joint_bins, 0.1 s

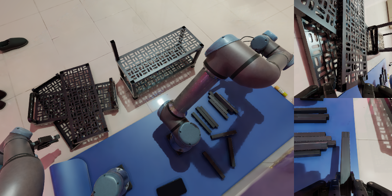R joints 5 -59 83 -84 -87 6, 201 -745 106, 0 50 -87, 100 0 0, 22. L joints 122 -73 112 -96 -135 232, 369 403 123, 3 -81 -59, -9 -59 80, 48. Camera -2 24 1003, 34 -20 -92, -51 -86 0

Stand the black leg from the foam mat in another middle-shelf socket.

128 128 128 128 128 128 1 128 128 128 128 128 128 142
